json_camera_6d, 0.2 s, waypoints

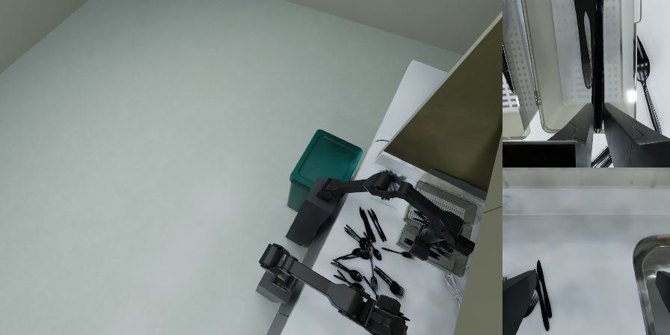R 425 521 838, 66 65 39, -53 76 -37, 85. L 695 293 1131, 16 38 91, -58 78 -22, 5. Camera 1263, 0 -44 -90
{"right": {"position": [0.425, 0.521, 0.838], "rotation": [0.536, -0.041, -0.843, -0.528, 0.763, -0.373], "gripper": 0.085}, "left": {"position": [0.695, 0.293, 1.131], "rotation": [0.798, 0.497, -0.341, -0.582, 0.782, -0.223], "gripper": 0.005}}

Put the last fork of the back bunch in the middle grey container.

{"right": {"position": [0.425, 0.520, 0.838], "rotation": [0.536, -0.041, -0.843, -0.528, 0.763, -0.373], "gripper": 0.085}, "left": {"position": [0.738, 0.247, 1.152], "rotation": [0.842, 0.424, -0.333, -0.502, 0.842, -0.198], "gripper": 0.002}}
